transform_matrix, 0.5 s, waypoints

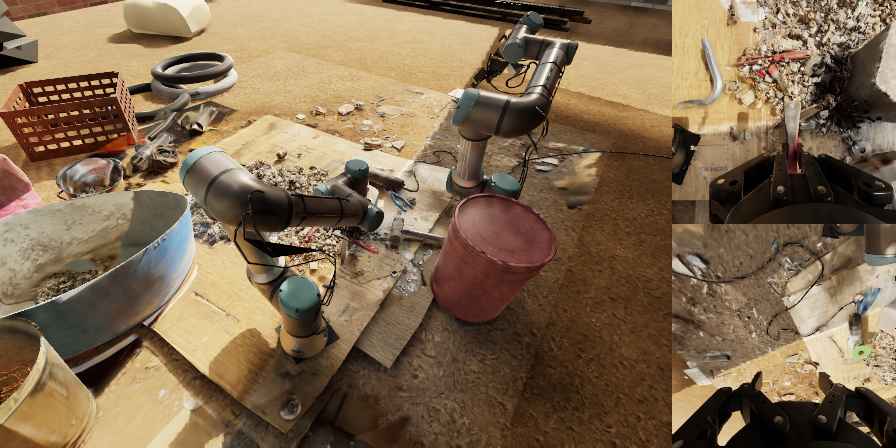R 372 -669 430, 47 -2 -88, 1 100 -1, 88. L 179 133 108, 0 1 -100, 37 -93 -1, 19. Camera -548 702 1042, 60 -41 -68, -56 -83 0
right matrix: -0.881 0.009 0.473 0.372 0.001 1.000 -0.016 -0.669 -0.473 -0.013 -0.881 0.430; gripper: 0.088
left matrix: 0.928 0.373 0.000 0.179 0.373 -0.928 0.012 0.133 0.004 -0.012 -1.000 0.108; gripper: 0.019

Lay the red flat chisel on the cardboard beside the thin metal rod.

left matrix: 0.928 0.373 -0.023 0.321 0.373 -0.927 0.026 0.341 -0.012 -0.033 -0.999 0.090; gripper: 0.000
